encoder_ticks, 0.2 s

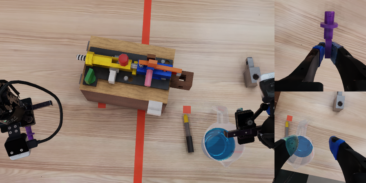R joints -13 49 1 120 44 -9 -68, 261 -223 181, 48 7 -87, 22 -97 4, 49. L joints -42 -55 79 73 83 -31 -48, 233 272 46, -3 -1 -100, -33 94 0, 8. Camera 128 1 819, 24 1 -97, 6 -100 0
1903,2606,2058,3414,2544,1942,1276,49,1567,1418,2944,2883,2993,1691,1502,8

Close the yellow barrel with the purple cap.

1903,2606,2058,3414,2544,1942,1276,50,1564,1415,2940,2883,2991,1690,1502,0
